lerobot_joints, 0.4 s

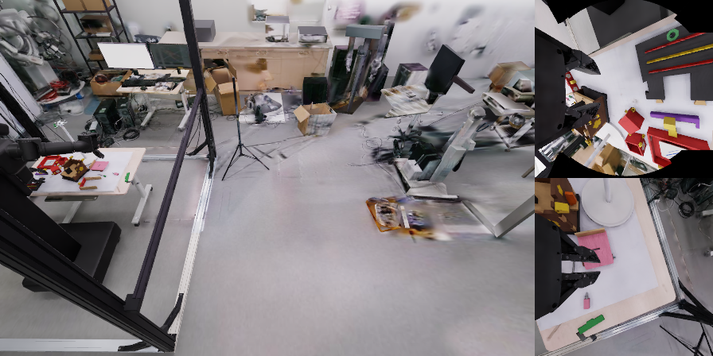R joints -61 -55 84 -95 -136 20 -62, 462 -262 128, 21 -6 -97, -31 -95 -1, 22. L joints -94 51 -157 -129 -148 -20 -26, 257 151 85, 35 -46 -82, 91 -3 40, 71. Camera -1253 -1711 1713, 67 -1 -74, -2 -100 0
{"right_j1.pos": -61.3, "right_j2.pos": -54.6, "right_j3.pos": 84.4, "right_j4.pos": -95.1, "right_j5.pos": -135.7, "right_j6.pos": 20.4, "right_j7.pos": -61.5, "right_grip.pos": 21, "left_j1.pos": -94.0, "left_j2.pos": 51.1, "left_j3.pos": -157.5, "left_j4.pos": -129.2, "left_j5.pos": -147.7, "left_j6.pos": -19.6, "left_j7.pos": -26.3, "left_grip.pos": 66}

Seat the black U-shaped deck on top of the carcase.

{"right_j1.pos": -61.3, "right_j2.pos": -54.5, "right_j3.pos": 84.4, "right_j4.pos": -95.1, "right_j5.pos": -135.7, "right_j6.pos": 20.5, "right_j7.pos": -61.4, "right_grip.pos": 22, "left_j1.pos": -98.6, "left_j2.pos": 56.0, "left_j3.pos": -161.6, "left_j4.pos": -124.7, "left_j5.pos": -146.8, "left_j6.pos": -16.3, "left_j7.pos": -14.1, "left_grip.pos": 78}
